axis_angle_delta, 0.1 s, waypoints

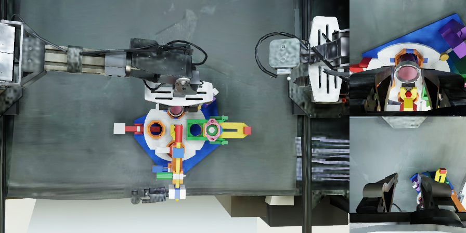R -6 -293 241, 0 9 -100, -100 1 0, 37. L -78 -45 107, -26 1 -97, 0 -100 -1, 37. Camera -122 0 852, 3 -6 -100, 0 -100 6

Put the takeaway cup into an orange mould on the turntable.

right position: 0.0 0.0 0.0; rotation: 0.47 -0.50 0.73 0.4; gripper: 3.7
left position: 0.0 0.0 -1.4; rotation: -0.10 -0.56 -0.83 0.4; gripper: 0.0
